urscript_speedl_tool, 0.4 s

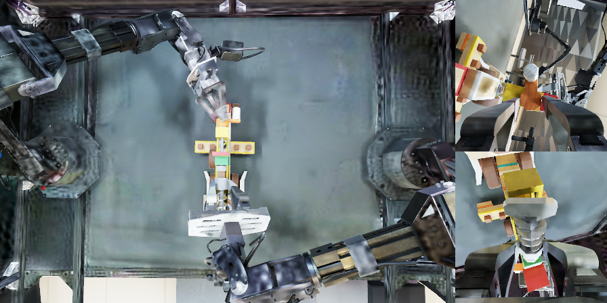R -22 524 -53, -20 76 62, -96 -27 1, 25. L -25 536 98, 47 14 -87, 26 -97 -2, 25. Camera 700, -2 100 4, 100 2 0

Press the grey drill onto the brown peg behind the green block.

speedl(in_tool([-0.007, 0.001, 0.014, -0.02, -0.08, 0.00]), a=5) # right
rq_move(255) # right
speedl(in_tool([0.000, 0.000, -0.001, 0.00, -0.01, -0.01]), a=5) # left
rq_move(255) # left
